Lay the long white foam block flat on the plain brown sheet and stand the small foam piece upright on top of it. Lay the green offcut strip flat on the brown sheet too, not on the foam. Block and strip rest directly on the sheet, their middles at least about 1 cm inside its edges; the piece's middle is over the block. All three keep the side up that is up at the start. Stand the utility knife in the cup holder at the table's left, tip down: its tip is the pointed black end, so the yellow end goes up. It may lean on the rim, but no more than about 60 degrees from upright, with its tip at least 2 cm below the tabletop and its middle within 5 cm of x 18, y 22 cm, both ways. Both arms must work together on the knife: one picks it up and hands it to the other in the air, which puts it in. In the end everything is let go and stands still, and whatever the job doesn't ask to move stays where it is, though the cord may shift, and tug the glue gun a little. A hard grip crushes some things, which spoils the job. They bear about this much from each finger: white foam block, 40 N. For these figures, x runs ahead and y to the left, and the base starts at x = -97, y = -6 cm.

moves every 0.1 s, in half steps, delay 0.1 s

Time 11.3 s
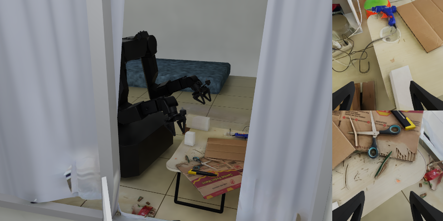C520 R519676633531586459421500439059e440670681 L569668739555571456438499422071e487668806

B520501502
B521501502
B521500503
B521500503
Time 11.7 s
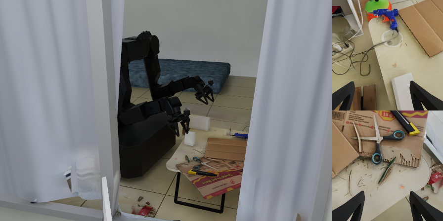C520 R524676631532586459421500439059e444670679 L573668737555571456438499421071e491668804

B516500502
B510500501
B505501501
hold
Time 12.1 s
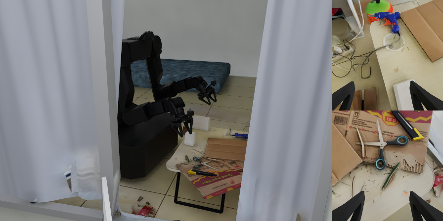C520 R528676630532586459421500439059e448670678 L577668736555571456439499421071e494668802

hold
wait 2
R502510499503506501471
R501520497505514502471
R505538497513526505484
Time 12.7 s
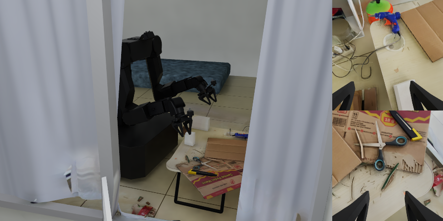C520 R527677629530586458419500441037e449670678 L577668736555571456439499421071e494668802

R508548498519534507500
R513558498524538508500
R511566499525542510500e558484505
R511564499522540509500e554482496
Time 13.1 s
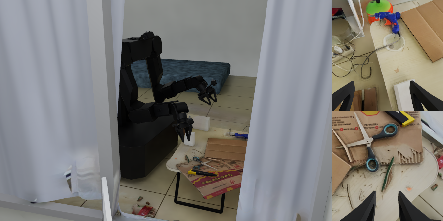C520 R527686627516591462406503466029e457669682 L577668736555571456439499421071e494668802

R508558498520534510500
R505544502517524507500
R509530505512514506500
R504516505506506504500
